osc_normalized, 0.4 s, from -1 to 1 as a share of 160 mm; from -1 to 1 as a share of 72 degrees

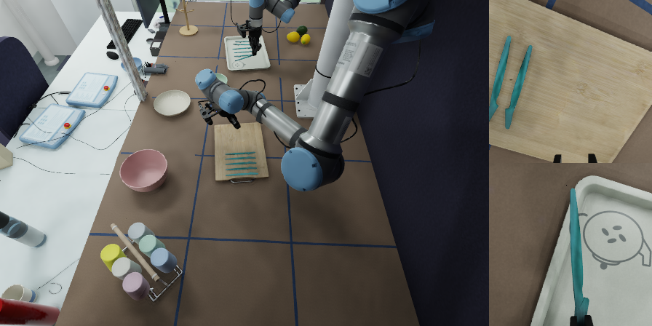R 362 -319 93, 0 0 -100, 45 -89 1, 10. L 438 302 126, -32 -17 -93, 47 -88 0, 28. Camera 375 1115 994, 2 -57 -82, -100 -3 0

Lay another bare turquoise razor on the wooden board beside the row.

[0.162, 0.779, -0.006, 0.000, 0.001, 0.414, 1.00, -0.059, -0.697, 0.000, 0.007, -0.001, 0.316, 0.37]
